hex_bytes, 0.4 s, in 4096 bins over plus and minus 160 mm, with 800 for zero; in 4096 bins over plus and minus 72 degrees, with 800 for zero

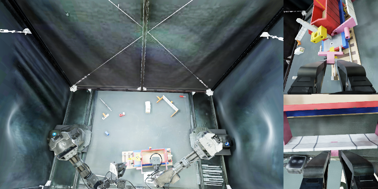R 113 1148 -7, -1 99 14, 100 0 5, 11. L -79 1124 56, 67 53 53, 4 68 -73, 15. Camera 1235, 2 89 45, 100 -2 0

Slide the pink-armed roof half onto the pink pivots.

8047FF7E480C7BB7FCFFF800800800800800800FFF
